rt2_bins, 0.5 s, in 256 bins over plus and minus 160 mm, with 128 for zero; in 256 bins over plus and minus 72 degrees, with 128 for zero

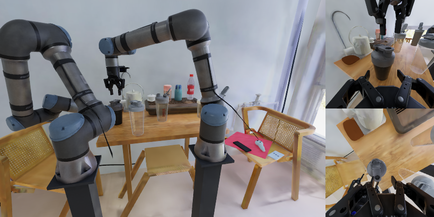R 410 159 215, -5 -1 -100, -51 -86 3, 57. L 396 229 106, 45 -80 -41, -87 -50 1, 87. Camera -571 49 455, 92 -18 -34, -20 -98 0

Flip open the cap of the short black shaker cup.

0 127 133 126 128 127 131 85 128 127 122 127 127 129 0
